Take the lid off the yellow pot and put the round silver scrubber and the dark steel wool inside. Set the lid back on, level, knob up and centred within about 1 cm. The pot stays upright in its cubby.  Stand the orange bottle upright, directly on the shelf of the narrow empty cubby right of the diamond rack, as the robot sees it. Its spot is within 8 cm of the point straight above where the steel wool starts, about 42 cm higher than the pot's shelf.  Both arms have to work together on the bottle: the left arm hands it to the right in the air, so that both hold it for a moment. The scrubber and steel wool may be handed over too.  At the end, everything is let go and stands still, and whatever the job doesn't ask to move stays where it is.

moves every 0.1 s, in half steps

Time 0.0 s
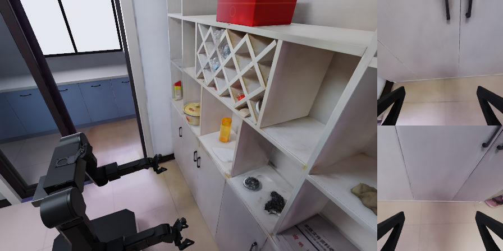C535 R508778379583552521534483407099e400757330 L454777511575551543539519410099e343756470

R496478494502500496500 L501476492500500496500 B500500498
R493454491506498492500 L501450483502502490500
R488410482511498485500 L505400467504504480500
R485382468510498480500 L502372453504504476500
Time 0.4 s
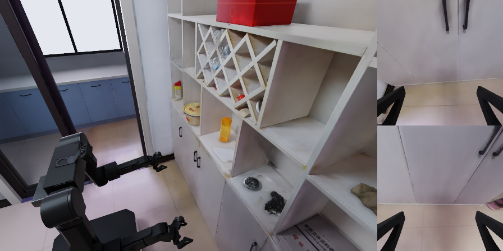C535 R506768378584547525535487407099e398756328 L454766509578546543540518410099e343756469

R485358459513498475500 L502356442503504471500
R482350460513498473500 L503348441502504470500
R479352463513498473500 L503346441503504471500
R477352467513498473500 L505342441505506467500
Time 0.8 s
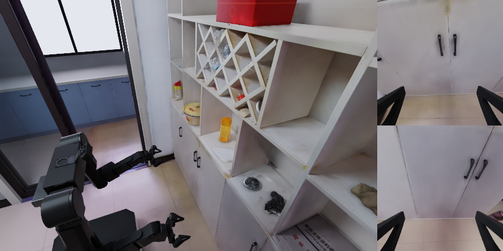C535 R502742371590532530534491406099e395755322 L454741499584534542541513409099e345757466

R478352465511498474500 L507338442505506467500
R478352465511496474500 L509328447505504467500
R478350465512498472500 L510326446506504466500
R478350465512498472500 L506330444506506466500
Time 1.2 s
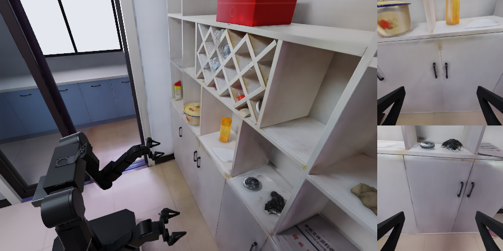C535 R497717364593517534535494407099e397753316 L456713490589518541540508409099e356757464

R478346469514496471500 L501336444505506467500
R479346463512498470500 L501334446507504466500
R478348465513500473500 L501336444506504466500
R475348466513500473500 L499342445504506469500e609456515
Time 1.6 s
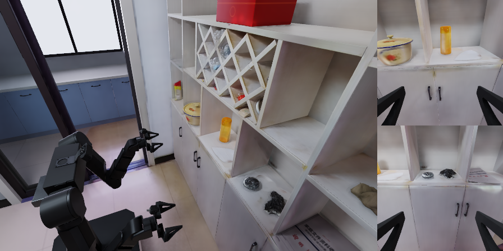C535 R494689358593500536536499407099e406749313 L457684481592502540540503408099e374752464

R474350470511498472500 L496364453503506471500e594452524
R474358468511498472500 L495378459508504475500
R479378472510498476500 L494420472504502484500
R482400475508500482500 L497436475502504486500
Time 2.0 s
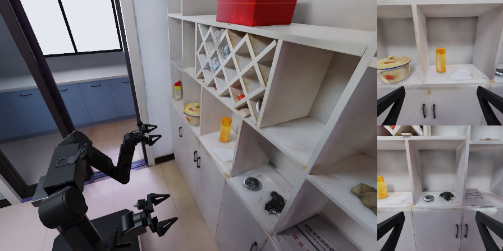C535 R490665353591484537538501407099e419743311 L457666475592490538539501408099e388745467

R485430483505500487500 L495466485502502490500e518480525
R488446488503500488500 L495480491501502492500e505486535
R492472494501500492500 L496488494507500499500
R494484498e508498506 L493490501
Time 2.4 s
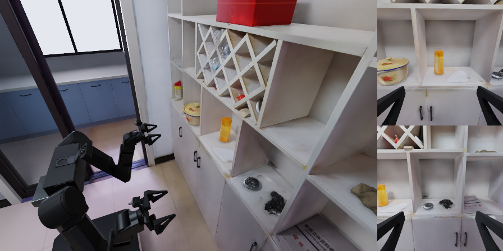C535 R489658351590479537538500407099e424740311 L458664473592489538538499407099e390743469

R496492498e505502509 L494486498
R496490498 L494488500
R496492498 L494490500
R497494501 L496494500
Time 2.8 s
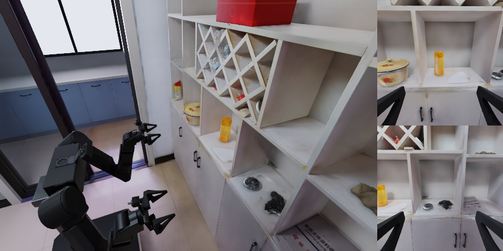C535 R489657351590478537538500407099e424740311 L457663473592488538538500407099e390743470

R497496501 L497496501
hold
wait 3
B505499501
B510498502
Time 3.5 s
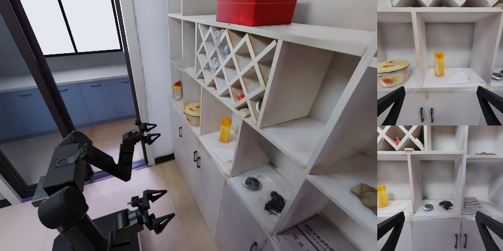C535 R488657351590478537538500407099e425740311 L457663473592488538538500408099e391742470

B514498503
B518497503
B520497503
B520497504
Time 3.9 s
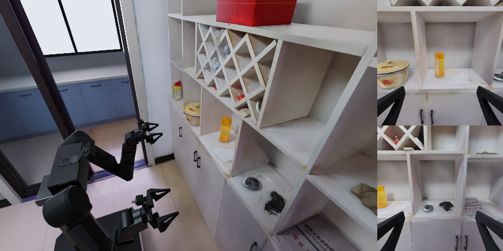C535 R492657352590477537538500408099e428740313 L460662475592488538538500408099e394742471

B520496504
B520496504
B520496504
B520496504
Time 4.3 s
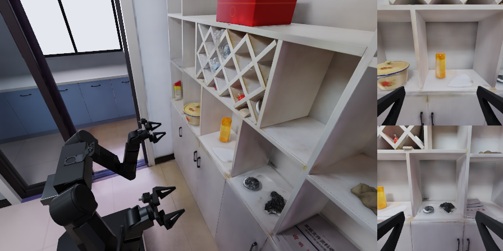C535 R497657355590477538539500408099e434740315 L464662477591488539539500408099e398742473

B520496504
B520497504
B520497504
B520497504
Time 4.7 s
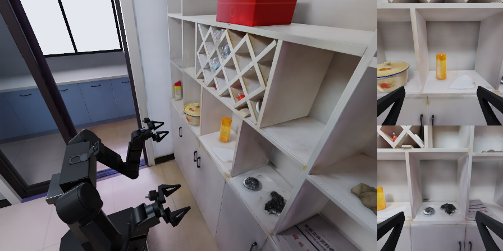C535 R502657358589477539540500408099e439740317 L468662480591488540540500408099e402742475

B520496504
B520496504
B520496504
B520496504
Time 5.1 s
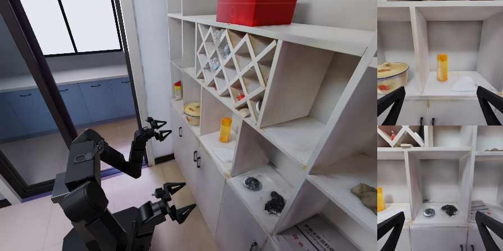C535 R507657361589477540541500409099e445740319 L472662482591488540541500409099e406742477

B520496504
B520496504
B520496504
B520497504
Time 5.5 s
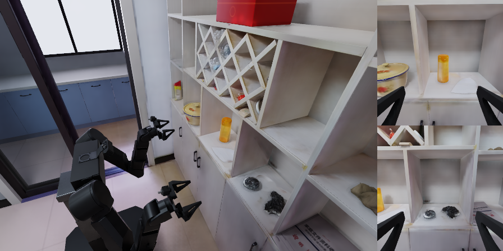C535 R512657363589477540541500409099e450740321 L476662484590488541542500409099e410742479

B520497504
B520497504
B520496504
B520496504
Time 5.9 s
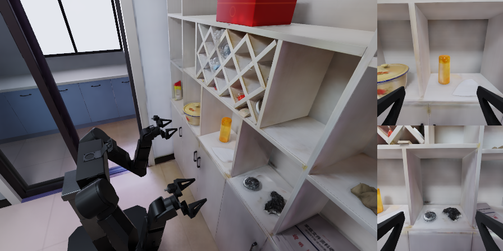C535 R517657366588477541542500409099e455740324 L480662487590488542542500409099e414742481

B521496504
B521496504
B521496504
B520496504
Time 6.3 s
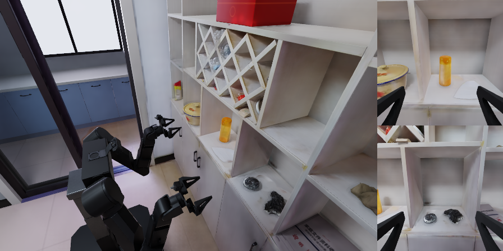C535 R522657369588477542543500410099e461740326 L484662489590488543543500410099e418742483

B520496504
B520496504
B520497504
B520497504
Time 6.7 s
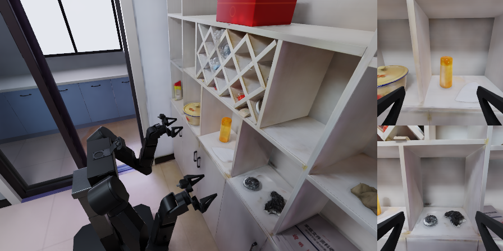C535 R527657372588477542544500410099e466740328 L488662492589488543544500410099e422742485

B520497504
B520496504
B520496504
B520496504
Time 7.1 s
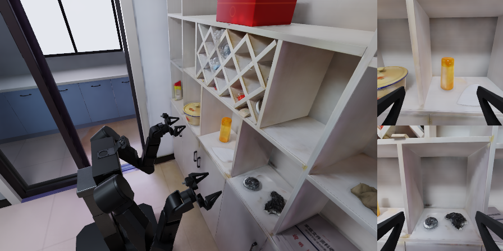C535 R532657374587477543544500410099e471740330 L492662494589488544544500410099e426742487

B520496504
B520496504
B520496504
B520496504
